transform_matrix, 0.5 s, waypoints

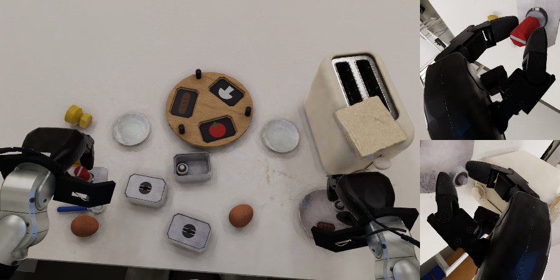R 238 -249 51, 6 -5 -100, 94 35 4, 23, tips 5 71 130, 3 101 126, -40 44 61. L 248 237 126, -7 0 -100, -98 17 7, 18, tips -2 -75 129, -2 -98 132, -41 -42 56. Camera 50 -8 677, 45 3 -89, 6 -100 0
right matrix: -0.344 0.937 0.060 0.238 0.936 0.347 -0.053 -0.249 -0.071 0.038 -0.997 0.051; gripper: 0.023; thumb: 0.005 0.071 0.130; index: 0.003 0.101 0.126; middle: -0.040 0.044 0.061
left matrix: -0.173 -0.982 -0.070 0.248 -0.985 0.173 0.000 0.237 0.012 0.069 -0.998 0.126; gripper: 0.018; thumb: -0.002 -0.075 0.129; index: -0.002 -0.098 0.132; middle: -0.041 -0.042 0.056

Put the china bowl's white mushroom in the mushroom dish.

right matrix: -0.812 0.579 0.072 0.278 0.576 0.815 -0.063 -0.092 -0.095 -0.010 -0.995 0.055; gripper: 0.014; thumb: 0.005 0.070 0.130; index: 0.003 0.102 0.126
left matrix: -0.174 -0.982 -0.072 0.248 -0.985 0.174 0.000 0.237 0.013 0.071 -0.997 0.125; gripper: 0.000; index: -0.002 -0.099 0.132
